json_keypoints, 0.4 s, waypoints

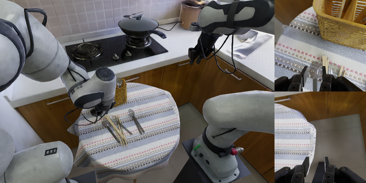R 349 -398 304, 15 8 -99, 1 -100 -8, 35. L 331 119 86, 24 12 -96, 35 -94 -3, 32. Camera -197 92 791, 65 -21 -73, -30 -95 0
{"right": {"points": [330.7, -407.2, 422.4, 348.4, -370.7, 306.2, 349.0, -425.5, 302.0]}, "left": {"points": [302.4, 104.0, 201.7, 340.5, 94.6, 85.4, 322.4, 143.1, 87.1]}}

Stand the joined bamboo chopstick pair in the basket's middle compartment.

{"right": {"points": [332.6, -409.2, 422.9, 349.1, -371.5, 306.9, 349.7, -426.0, 302.2]}, "left": {"points": [327.4, 97.4, 179.1, 362.7, 83.4, 62.4, 343.5, 131.9, 62.4]}}
